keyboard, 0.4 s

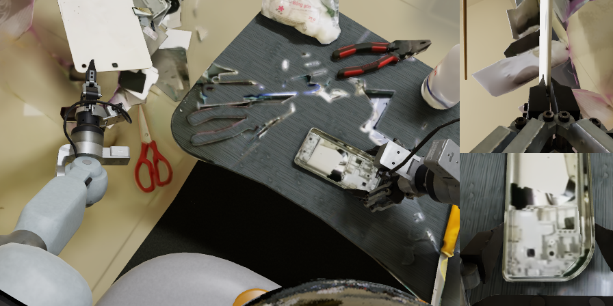R 233 931 232, -53 80 28, 47 0 88, 78. L -316 1096 528, -6 14 99, -37 92 -15, 3. Camera 940, 0 96 28, 100 0 0

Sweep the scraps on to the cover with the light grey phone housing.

R> x41 L> d4 r9 w2 k2 j5 x3
